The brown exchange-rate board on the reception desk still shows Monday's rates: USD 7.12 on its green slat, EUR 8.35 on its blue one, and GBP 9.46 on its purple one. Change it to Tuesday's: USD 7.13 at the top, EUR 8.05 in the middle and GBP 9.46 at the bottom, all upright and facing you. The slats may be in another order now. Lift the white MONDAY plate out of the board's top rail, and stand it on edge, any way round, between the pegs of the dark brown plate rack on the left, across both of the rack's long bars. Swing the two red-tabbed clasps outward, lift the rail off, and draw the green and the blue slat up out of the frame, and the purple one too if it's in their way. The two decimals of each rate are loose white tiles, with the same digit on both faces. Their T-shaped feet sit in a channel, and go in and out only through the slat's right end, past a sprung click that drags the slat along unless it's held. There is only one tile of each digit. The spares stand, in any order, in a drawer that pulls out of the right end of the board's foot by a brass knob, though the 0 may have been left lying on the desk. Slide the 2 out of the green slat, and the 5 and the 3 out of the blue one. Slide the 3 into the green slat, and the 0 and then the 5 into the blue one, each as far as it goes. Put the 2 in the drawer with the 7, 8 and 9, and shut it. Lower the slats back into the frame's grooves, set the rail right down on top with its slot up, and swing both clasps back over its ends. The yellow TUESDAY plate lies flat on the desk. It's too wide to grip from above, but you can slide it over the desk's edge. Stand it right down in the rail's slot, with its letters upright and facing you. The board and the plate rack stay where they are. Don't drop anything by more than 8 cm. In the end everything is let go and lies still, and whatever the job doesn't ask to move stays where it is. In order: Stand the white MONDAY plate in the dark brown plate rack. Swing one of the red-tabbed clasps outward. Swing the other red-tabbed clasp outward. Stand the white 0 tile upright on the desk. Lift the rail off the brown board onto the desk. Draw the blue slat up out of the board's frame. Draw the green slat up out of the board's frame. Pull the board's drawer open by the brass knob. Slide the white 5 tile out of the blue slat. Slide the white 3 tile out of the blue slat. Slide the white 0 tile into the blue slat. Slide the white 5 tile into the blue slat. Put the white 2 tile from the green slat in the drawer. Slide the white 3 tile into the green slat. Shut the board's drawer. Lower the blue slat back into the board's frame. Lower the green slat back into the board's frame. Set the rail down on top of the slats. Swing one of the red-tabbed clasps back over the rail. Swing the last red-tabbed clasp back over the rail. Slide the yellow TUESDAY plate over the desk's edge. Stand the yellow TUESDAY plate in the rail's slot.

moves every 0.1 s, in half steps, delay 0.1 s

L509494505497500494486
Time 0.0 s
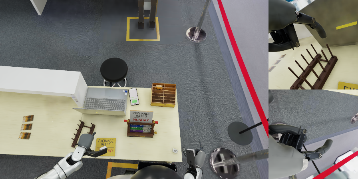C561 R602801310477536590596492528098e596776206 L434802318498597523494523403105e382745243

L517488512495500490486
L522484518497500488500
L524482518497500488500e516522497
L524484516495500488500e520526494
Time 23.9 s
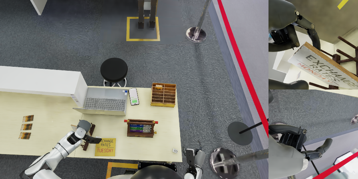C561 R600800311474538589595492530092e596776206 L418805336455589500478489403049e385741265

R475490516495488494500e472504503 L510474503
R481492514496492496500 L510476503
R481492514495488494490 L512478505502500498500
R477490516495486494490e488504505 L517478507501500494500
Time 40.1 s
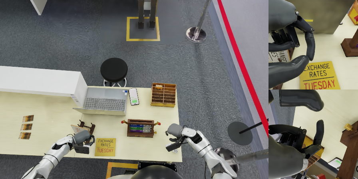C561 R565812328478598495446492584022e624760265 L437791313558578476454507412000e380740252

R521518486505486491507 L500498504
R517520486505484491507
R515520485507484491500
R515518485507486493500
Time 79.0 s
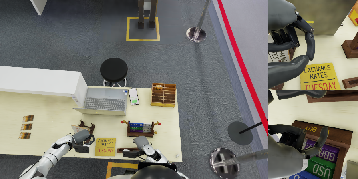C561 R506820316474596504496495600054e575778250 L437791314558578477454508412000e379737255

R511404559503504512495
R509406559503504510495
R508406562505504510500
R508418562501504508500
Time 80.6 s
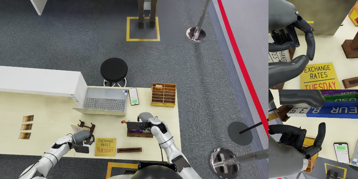C561 R512793347468594491505511599031e568764276 L437791314558578477454508412000e379737255

R501504510
R501504508496502500500
R500502504
hold
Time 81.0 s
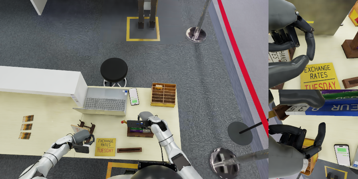C561 R512794349469594488505515599031e568761278 L437791314558578477454508412000e379737255

hold
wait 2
R500516498500500498494
R500530496500500498494
R499534494
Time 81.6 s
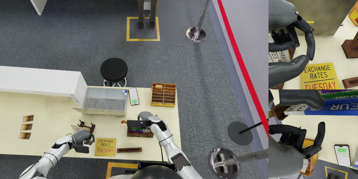C561 R512796350469594488506514599027e568761278 L437791314558578477454508412000e379737255

R501532492
R501520494500500500490
R500510496500500500490
R500504500500500500491
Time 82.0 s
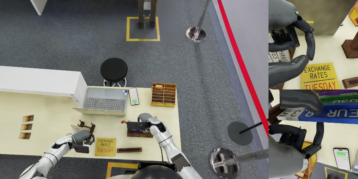C561 R512800349469594488506515599019e568762277 L437791314558578477454508412000e379737255

R500504498500498500495e511498507
R500500498500498500492e513498507
R504500502500500498494
R500492502
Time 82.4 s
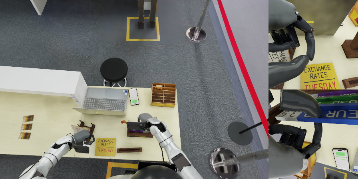C561 R512801348468594488505515599007e569762278 L437791314558578477454508412000e379737255

R500484504
R501474506
R499466508
R499462508
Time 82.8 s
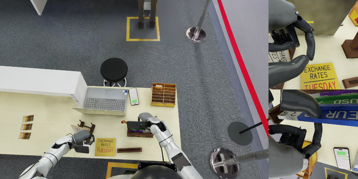C561 R512798349469594487506515599007e569761278 L437791314558578477454508412000e379737255

R497462506
R497462506
R497460506
R497458508
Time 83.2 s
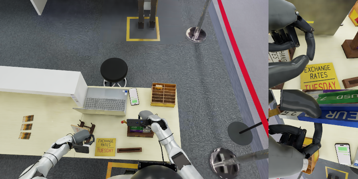C561 R512792350469594487506515599007e568760279 L437791314558578477454508412000e379737255

R495454509
R494470505
R494486501
R496496498
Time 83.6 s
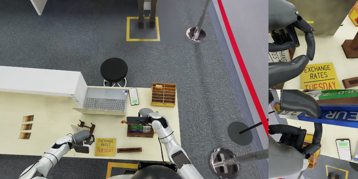C561 R512785352469594488506515599007e567758281 L437791314558578477454508412000e379737255

R496498498
R496498498
R496498498
hold
hold
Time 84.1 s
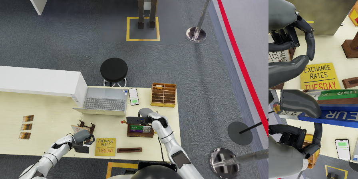C561 R512784351468594487506515599007e567758281 L437791314558578477454508412000e379737255

hold
R500488500
R502474502
R512480475508496495496
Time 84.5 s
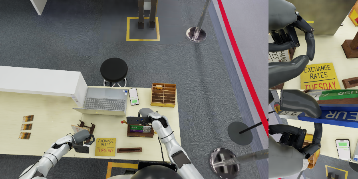C561 R512783351469594487506515599007e567759281 L437791314558578477454508412000e379737255

R523492448511492493496
R529510439509492493496
R527520441509494493496
R527530439509494493496
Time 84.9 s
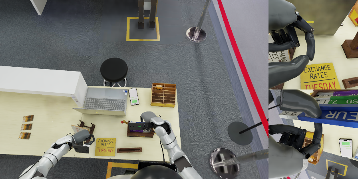C561 R517781342474596493502507600007e571765275 L437791314558578477454508412000e379737255

R522530450505494493496
R516544458503496494496
R512556461506496495496e520530452
R511554465e514526455
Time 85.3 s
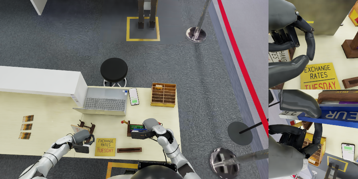C561 R520787334478597498499502600007e576771267 L437791314558578477454508412000e379737255

R503556470
R504564476502498500496
R506572473
R506570475
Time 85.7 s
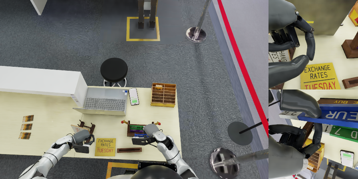C561 R522800328479598500497500600007e581776258 L437791314558578477454508412000e379737255

R504570476
R504574476500498496496e501510472
R502574478e497508472
R498568476
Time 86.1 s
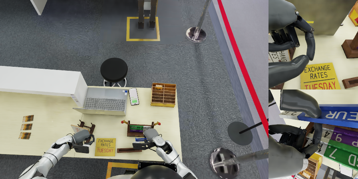C561 R523813325480598501497499600007e583778254 L437791314558578477454508412000e379737255

R500560480
R501546484
R501536488
R499532490
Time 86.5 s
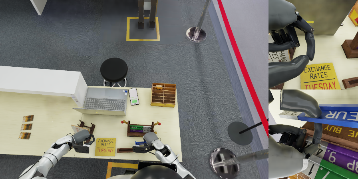C561 R523825321480598500497499600007e583779251 L437791314558578477454508412000e379737255

R499530492
R499524492
R497516494
R497514494
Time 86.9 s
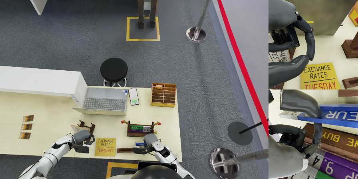C561 R523830320481598500497499600007e583779251 L437791314558578477454508412000e379737255

R498510496
R498508496
R496508498
R496510498
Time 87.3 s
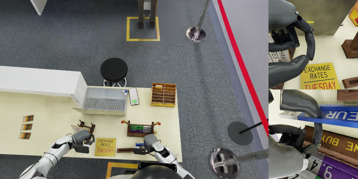C561 R523833320481598500497500600007e583779251 L437791314558578477454508412000e379737255

R496510498
R498506498502498500508
hold
R498500500500500500514
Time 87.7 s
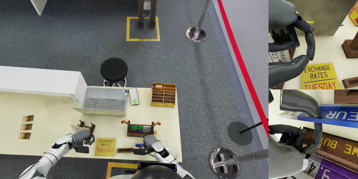C561 R523835319481598500496499600007e582779251 L437791314558578477454508412000e379737255

R500500500500500500513
R498500500500500500506
hold
hold
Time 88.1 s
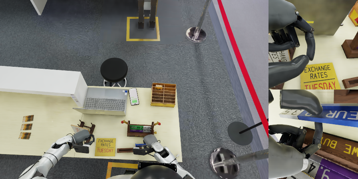C561 R523835319481598500496499600013e582779251 L437791314558578477454508412000e379737255

hold
R500500500500500500517
R500500500500500500517
R500500500500500500509
hold
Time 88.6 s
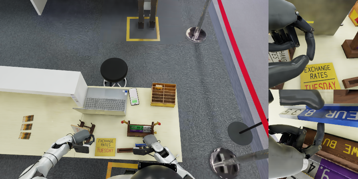C561 R523835319481598500496499600027e582779251 L437791314558578477454508412000e379737255

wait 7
R500476500
R500454500
R493434507501502506500
R485424513499504512500
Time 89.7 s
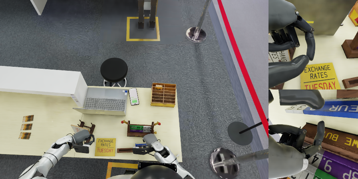C561 R523830320481598500496499600028e583779250 L437791314558578477454508412000e379737255

R474410520501506516500
R468402525502506518500
R466404527500506518500
R469410531499506516500
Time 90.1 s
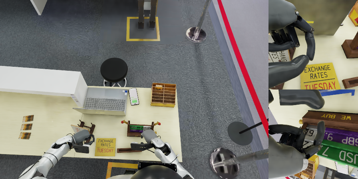C561 R518812323471596501499499600028e580779251 L437791314558578477454508412000e379737255

R471428539497506514500
R474442545497506510500
R481478556492504501500
R485504560488502497500
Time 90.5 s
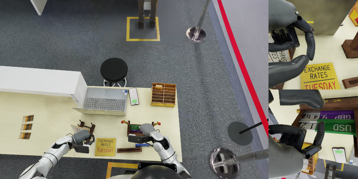C561 R512797332463593499504502600028e572775258 L437791314558578477454508412000e379737255

R492506543490500497500
R495510533494500497500
R497518530494500497500
R499516528494500497500
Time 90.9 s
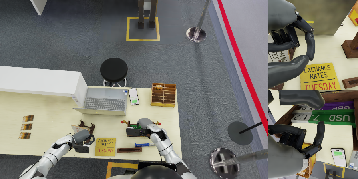C561 R510800340465593493505509599028e568769268 L437791314558578477454508412000e379737255

R498512524496500496500
R500510518496500498500
R499508514496500498500
R499506512e508486521
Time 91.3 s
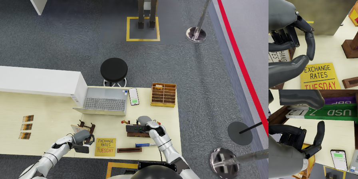C561 R510803345467594490505513599028e567765273 L437791314558578477454508412000e379737255

R499504510e510488519
R505508510500500496500
R503506508498500496500
R499504508
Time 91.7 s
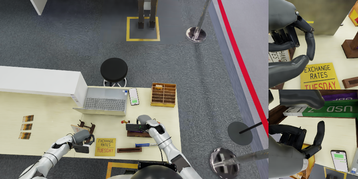C561 R510804347468594488505514599028e568763276 L437791314558578477454508412000e379737255

R499504506
hold
hold
hold
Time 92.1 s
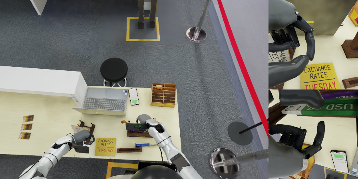C561 R510805348469594488505514599028e568762277 L437791314558578477454508412000e379737255

hold
R498514498498500500494
R498528496500500500494
R499532494
R501530492
R499518494498500498491
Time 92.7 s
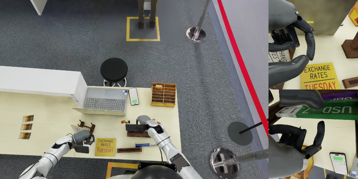C561 R509809347468594489505514599026e567762277 L437791314558578477454508412000e379737255

R500508496498500498490
R498502498500500500491e511498507
R500502500500500500495e513498507
R506502503502500498491
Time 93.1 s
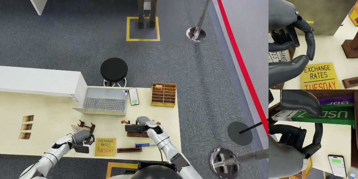C561 R508811346468594487505515599011e567762278 L437791314558578477454508412000e379737255

R502500502500500500494
R502492502
R502484502
R501474506
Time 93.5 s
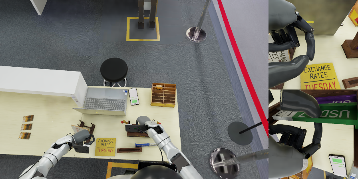C561 R509810347469594488505514599007e568761278 L437791314558578477454508412000e379737255

R501470506
R501466508
R499464508
R499464508
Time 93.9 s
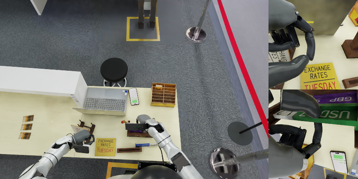C561 R509804348469594487505515599007e569761279 L437791314558578477454508412000e379737255

R499464508e509490513
R499464508e509490513
R501464508
R499464508
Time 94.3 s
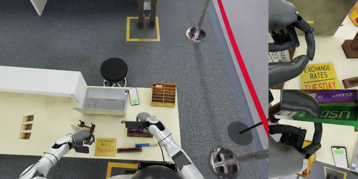C561 R509798349469594488505515599007e570760281 L437791314558578477454508412000e379737255

R499462508
R499462508
R499462508
R499460508
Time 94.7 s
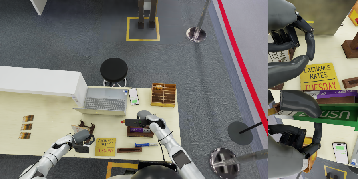C561 R510791350469594487505515599007e570758282 L437791314558578477454508412000e379737255

R499456508
R496472504
R496488502
hold
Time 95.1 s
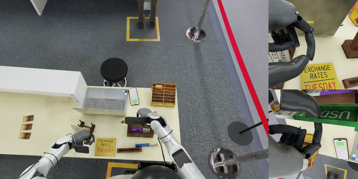C561 R510785351469594488505514599007e569756283 L437791314558578477454508412000e379737255

hold
hold
hold
hold
hold
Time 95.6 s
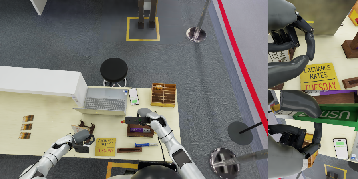C561 R510784351469594488505515599007e569756283 L437791314558578477454508412000e379737255

hold
R500486498
R500474498
R499476470509500505496
R501484442515500511496
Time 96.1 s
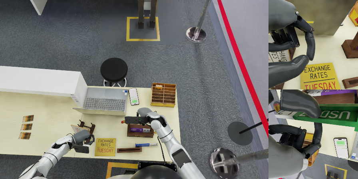C561 R510781350468594490505513599007e569757282 L437791314558578477454508412000e379737255

R503500423513500511496
R503506449507500505496
R504514451505500506496
R511516441511500505496
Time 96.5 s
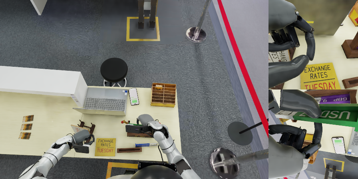C561 R510779339463593498505504600007e570768270 L437791314558578477454508412000e379737255

R508522431509498505496e507544421
R510532435506498503496e507538421
R508540435504498502496
R510544437506496499496
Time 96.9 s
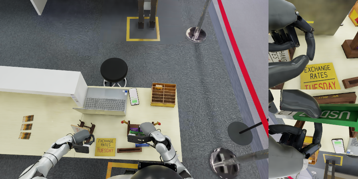C561 R512783327460592504504497600007e573775257 L437791314558578477454508412000e379737255

R511548441506496497496
R515554442e516518428
R513554443502496498496e511516425
R507534461
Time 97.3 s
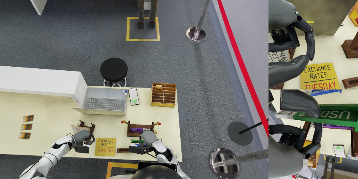C561 R514792317462592508502493600007e578780246 L437791314558578477454508412000e379737255

R509536463502498496496
R510544457506498495496
R513558445
R509538463e508502457
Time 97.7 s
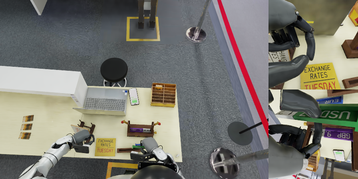C561 R516801307462592510500490599007e583781235 L437791314558578477454508412000e379737255

R509542469499496494496e505500465
R509552467499498494496
R513560463497498492496
R512564479495498490496
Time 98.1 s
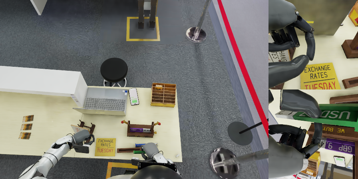C561 R518810301465593510499489599007e585781229 L437791314558578477454508412000e379737255

R514570497493498487496
R512562503493498487496
R507548509495498490496
R503540512495498492496
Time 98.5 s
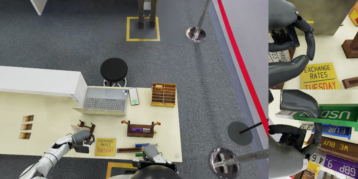C561 R520823300473596505497494600007e586781230 L437791314558578477454508412000e379737255

R503532512495500492496e501500530
R501526510495500494496e502500526
R503522510
R503516506498498498496
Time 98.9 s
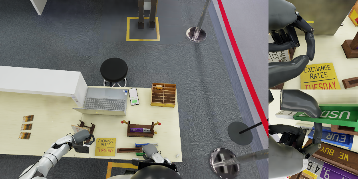C561 R521829302478597502497497600007e586781235 L437791314558578477454508412000e379737255

R500508502
R498508500
R498510498
R498510498
